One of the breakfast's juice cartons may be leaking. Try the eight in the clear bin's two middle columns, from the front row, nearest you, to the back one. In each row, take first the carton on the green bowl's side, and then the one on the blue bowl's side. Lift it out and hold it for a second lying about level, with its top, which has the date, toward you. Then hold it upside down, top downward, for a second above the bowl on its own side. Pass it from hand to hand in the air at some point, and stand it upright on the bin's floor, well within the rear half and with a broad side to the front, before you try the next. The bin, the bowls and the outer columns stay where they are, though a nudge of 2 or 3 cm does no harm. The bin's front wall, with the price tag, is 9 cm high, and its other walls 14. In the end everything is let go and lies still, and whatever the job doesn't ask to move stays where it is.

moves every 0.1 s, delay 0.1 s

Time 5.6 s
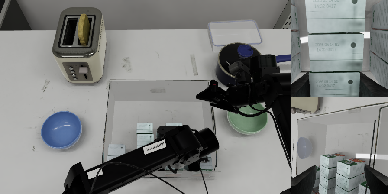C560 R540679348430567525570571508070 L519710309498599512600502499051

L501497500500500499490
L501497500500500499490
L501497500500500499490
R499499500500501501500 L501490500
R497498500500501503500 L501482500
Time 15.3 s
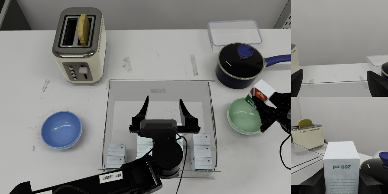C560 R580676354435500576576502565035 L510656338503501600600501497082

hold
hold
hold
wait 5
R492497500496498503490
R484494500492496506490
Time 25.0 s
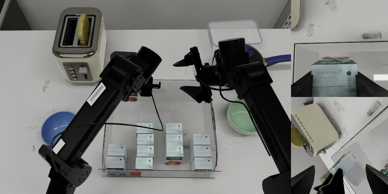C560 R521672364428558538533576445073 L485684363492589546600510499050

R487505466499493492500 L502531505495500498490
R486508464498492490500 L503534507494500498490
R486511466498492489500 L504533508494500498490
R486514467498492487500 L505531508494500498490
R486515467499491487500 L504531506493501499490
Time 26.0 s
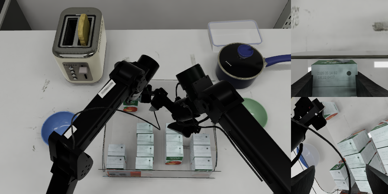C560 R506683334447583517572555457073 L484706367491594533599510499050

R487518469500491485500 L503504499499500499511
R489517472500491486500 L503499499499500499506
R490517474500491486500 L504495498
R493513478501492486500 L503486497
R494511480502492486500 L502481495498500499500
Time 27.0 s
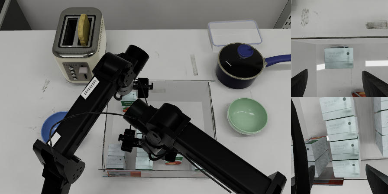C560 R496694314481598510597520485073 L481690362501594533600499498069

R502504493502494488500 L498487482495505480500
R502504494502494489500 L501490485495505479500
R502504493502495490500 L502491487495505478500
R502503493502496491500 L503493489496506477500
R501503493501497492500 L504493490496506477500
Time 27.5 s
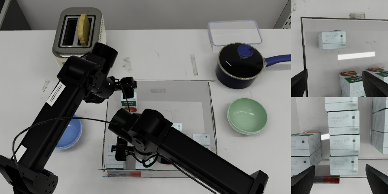C560 R495696311495599512600505495073 L477683355531591528595469495070

R502502495501498495500 L506493492497506478500
R504501498500500497500 L506494493497506478500
R503500500 L506494493498506479500
R503500499 L505493493499505480500
R503501499 L505492493500505483500
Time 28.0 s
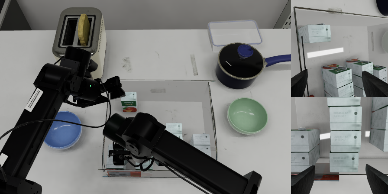C560 R495697309499599513600501498073 L476680352558578523581442493070

R503501499 L504492493500505485500
R502500499 L505495495499504490500
L505497497499503494500
L505498497499502497500
L504499497499502497500
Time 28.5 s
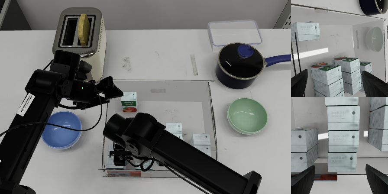C560 R495697309501599513600500498073 L476678351569569522572431491070

L504499497499502497500
L504499498499502497500
L503499498
L502500499
hold
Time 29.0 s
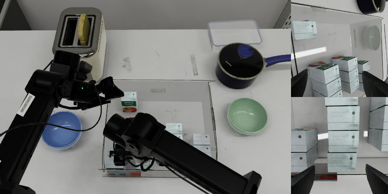C560 R495697309501599513600500498073 L477678350571568521570430490070

hold
hold
R501509501500501500490
R501518501500502500490
R499521501501502501494
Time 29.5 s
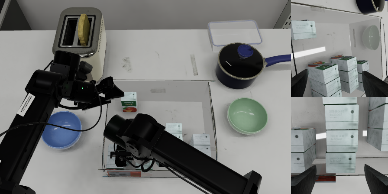C560 R496699309502599512600498498067 L477678350571567520570429490070

R498520502
R498516502
R497512501
R498505501501500501475
R499501501501500501475
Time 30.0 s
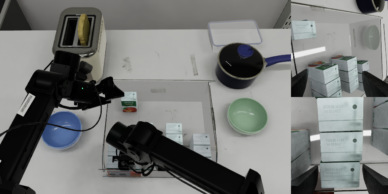C560 R496708309502599512600498497058 L477678350571567520570429490070

R500499501500500501487
R500499501500500501489
R499499500500500501489
R499499500500500501489
R499492499 L501499500500500498500
R499484499 L501498500500499496500
R500472499 L502496500500499494500
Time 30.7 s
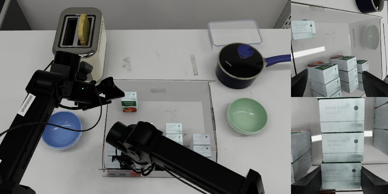C560 R496707309501599513600500497050 L477678350572567520569428490070

R501466499500500499490 L502493501500498492500
R504464498501500502490 L503491501499498490500
R506464498502500504490 L503490501499498489500
R507463502508499506490 L503489500499499489500
R507462507514498507490 L503489500499499489500
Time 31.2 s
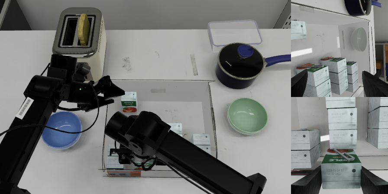C560 R496691309497599516600504497050 L478676350580557520559420492070

R506466515519498506490 L503489500499499489500
R503471522523498505490 L503488501499499488500
R501476524524498505490 L503487501499500488500
R499477525524498505490 L503487501498500488500
R498477529525498504490 L502487500498501489500
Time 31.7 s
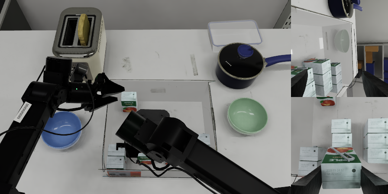C560 R499678315488590542599513502050 L480672351589542520544410495070

R497478530525498503490 L502487500498501489500
R497479530526499503490 L502487500498501489500
R496478530526500503490 L502487500498502489500
R496477530526500503490 L502487500498502490500
R496476530527501502490 L502487500498502490500
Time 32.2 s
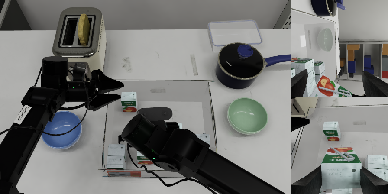C560 R499672327484570570599512510049 L481668351595527516528404497070

R496476528527502502490 L502487500498503491500
R497476526527503502490 L502487500499503491500
R497476522526503502490 L502489500498504492500
R497475519527504502490 L502490501498504493500
R498475515526505502490 L503491500498504493500
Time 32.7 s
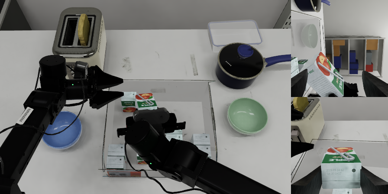C560 R498668337486540591599506512049 L483664351598514511514401499070

R499476513525506502490 L504492501497504493500
R499476510523507501490 L506493501497505494500
R500477508522507501490 L506494501498506495500
R500479506520507501490 L507495500498506496500
R500481506518507501490 L507496500498505496500
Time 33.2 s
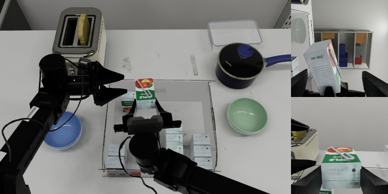C560 R497664342495508600600499505049 L485661352600505503505400501070

R500481505517506502490 L507496500498505496500
R500482504516504502490 L506496500499504497500
R500484502511502502490 L503496500499503498500
R500487500506500502490 L501497500
R500490499503499502490
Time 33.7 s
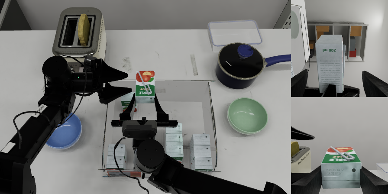C560 R497660344503488599600497497050 L487660352600500496500400502070

R498493499502498502490
R498494499502498502490
R498493499502498502490
R498494500502498502490
R498495500
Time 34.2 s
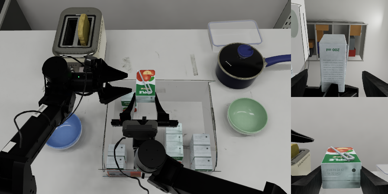C560 R497659344503487599600498497050 L487660352600500496500400503070

R499497500
R500498500
hold
hold
hold
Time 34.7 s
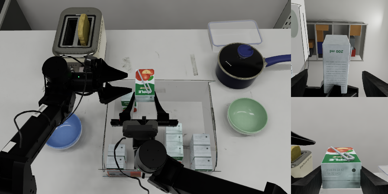C560 R497658344502486599600499498050 L487660352600500496500400503070

hold
L510500499
L520499498
L527499497
L528500499
L522502500500499500488
L516502501500499500488
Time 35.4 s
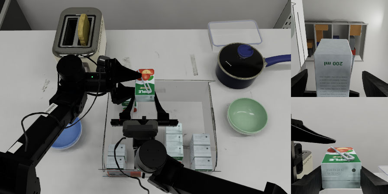C560 R497658344502486599600499498050 L498659351600500495500400503067

L508501501500499500460
L502500501500499501466
L500501500500500501481
L499502500500500500490
L499502500500500500490
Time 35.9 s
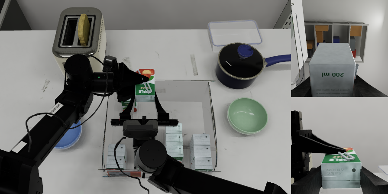C560 R497659344502486599600499498050 L501659351600500496500400503035

L499501499500500500490
R499500499500500500532 L499502500
R500500499500500500532
R501502499499501499522
R500507499498501498500 L500495499
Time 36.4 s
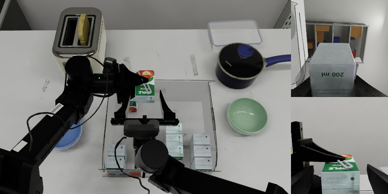C560 R497657344501485599600501499079 L501661351600501496501400505035

R500506496496501498500 L496495505507500499490
R500504494494501498500 L492495510512500499490
R500503493493501499500 L481495515513498500490
R501504494494502499500 L473496516512496501490
R501505494494502499500 L467501509513495501490
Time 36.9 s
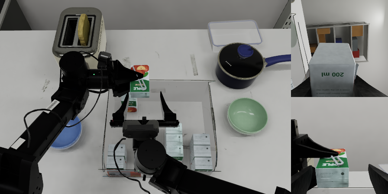C560 R497656342501490599600500499081 L496659355600501498500400492035

R502505495494502499500 L465506502515494501490
R502504494495501499500 L465508494517494502490
R502504495495501499500 L466507492519494502490
R501504495495502499500 L467507491520493503490
R501504494495502499500 L467509491520492503490
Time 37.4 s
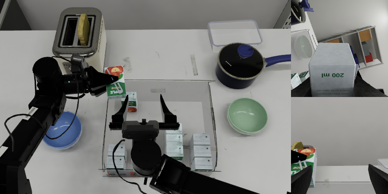C560 R497655339501496600600500499081 L478663356599503510506405470035

R502505496496502498500 L466508491520491504490
R503505499498502498500 L466508491520491504490
R502505500 L467508490520491505490
R502504500 L467509490520491506490
R502504500 L468509489520490507490
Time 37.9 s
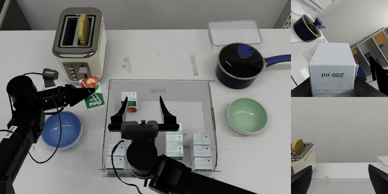C560 R497655338501499600600500499081 L461668351596504527519418445035

R502505500 L467509489519490507490
R501504500 L468508490519490508490
R501504500 L468508490519490508490
R500503500 L473507491519491509490
L477505492518491509490
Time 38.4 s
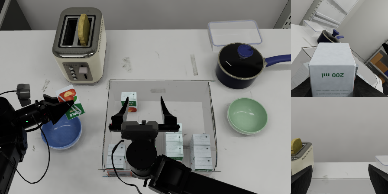C560 R497655338502500600600499498081 L445673347589505545539440430035

L482504493518491510490
L484503495517491510490
L487502497516491510490
L489502498516490510490
L491502498515491510490
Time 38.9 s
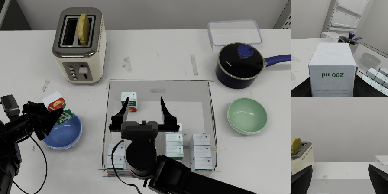C560 R497656338503500600600499497081 L437675344581504559557467424035

L491501499514491509490
L494500499509494506490
L495499499508495505490
L494500499509494506490
L492500499508493506490
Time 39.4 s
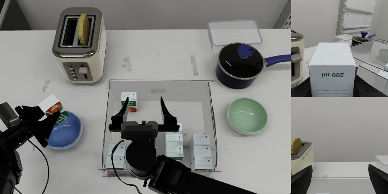C560 R497656338503500600600499497081 L434676343574502567567488427035

L492500499507494506490
L495500499504496503490
L498500500
hold
hold
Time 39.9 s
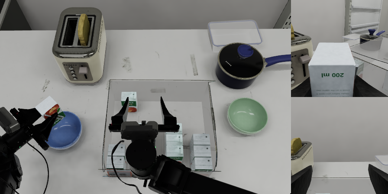C560 R497656338503500600600499497081 L431677342570502572572497430035

hold
hold
hold
hold
hold
hold
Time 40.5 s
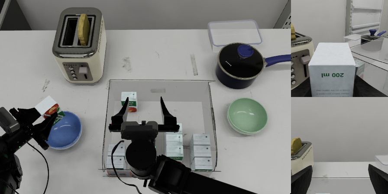C560 R497656338503500600600499497081 L431676342569501572572497431035

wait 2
L508498501497503497490
L516495503493506495490
L525492504489510492490
L529492505485511490490
L533492505483511489490
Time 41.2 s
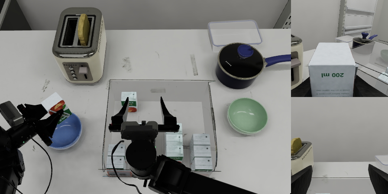C560 R497656338503500600600499497081 L438674344575502566566486426035

L534493505482511488490
L534493506482510489490
L534491507481509490490
L535491507481509490490
L534492507480509490490
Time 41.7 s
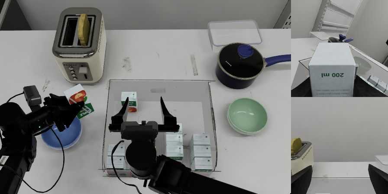C560 R497656338503500600600499497081 L455669346586504551547456424035

L534492507480509491490
L534491508480509492490
L535492508480508492490
L535493508479507493490
L535492508479508493490
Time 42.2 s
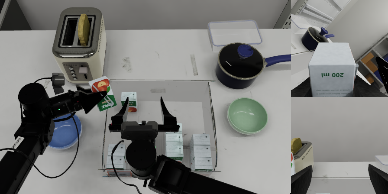C560 R497656338503500600600499497081 L472665350593506537529428437035

L534492509479508493490
L532493508479507494490
L531494507479507494490
L526495506479507495490
L522496505478508495490
